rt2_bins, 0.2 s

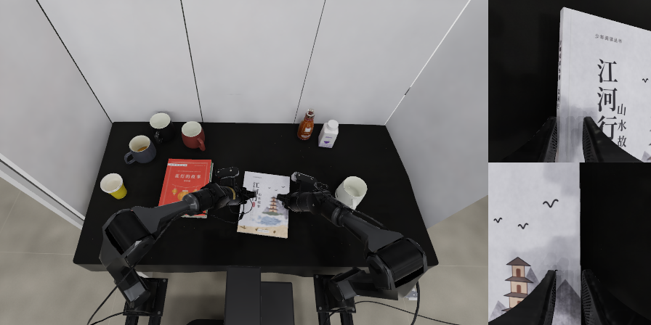R 274 -167 60, 38 27 -88, -15 -93 -35, 19. L 298 -10 67, 38 -39 -84, -11 -92 37, 20. Camera -117 3 970, 52 -2 -85, -2 -100 1

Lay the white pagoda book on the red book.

0 135 149 139 130 127 131 209 133 149 136 130 129 130 207
